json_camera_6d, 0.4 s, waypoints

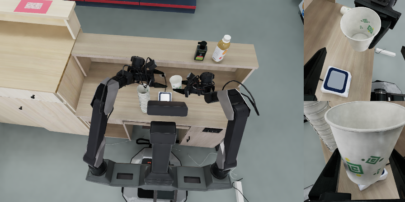R 149 -90 1043, -88 -20 43, 43 -73 53, 58. L 64 -123 992, 95 12 29, 11 74 -66, 102. Camera 1158, 1 -46 -89
{"right": {"position": [0.149, -0.090, 1.043], "rotation": [-0.212, -0.653, -0.727, 0.425, -0.731, 0.533], "gripper": 0.058}, "left": {"position": [0.064, -0.123, 0.992], "rotation": [0.296, -0.659, -0.692, 0.111, 0.743, -0.660], "gripper": 0.102}}

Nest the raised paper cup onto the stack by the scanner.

{"right": {"position": [0.143, -0.092, 1.036], "rotation": [-0.200, -0.645, -0.737, 0.418, -0.737, 0.532], "gripper": 0.048}, "left": {"position": [0.075, -0.124, 0.994], "rotation": [0.288, -0.662, -0.692, 0.083, 0.737, -0.671], "gripper": 0.102}}
